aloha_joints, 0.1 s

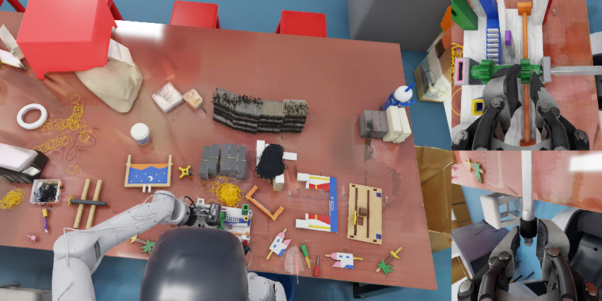R joints -115 -87 80 -114 -46 3 59, 224 -15 58, 29 69 -66, -4 -68 -73, 20. L joints 33 -62 -6 -69 58 -42 -4, 377 -2 66, -7 -75 -66, -100 7 2, 10. Camera 58 -50 1396, 44 2 -90, 8 -100 1
[0.584, -1.084, -0.107, -1.197, 1.005, -0.739, -0.063, 0.08, -1.999, -1.523, 1.390, -1.987, -0.806, 0.059, 1.024, 0.17]

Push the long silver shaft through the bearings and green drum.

[0.584, -1.084, -0.107, -1.197, 1.005, -0.739, -0.063, 0.00, -1.963, -1.525, 1.399, -1.963, -0.790, 0.056, 1.036, 0.00]
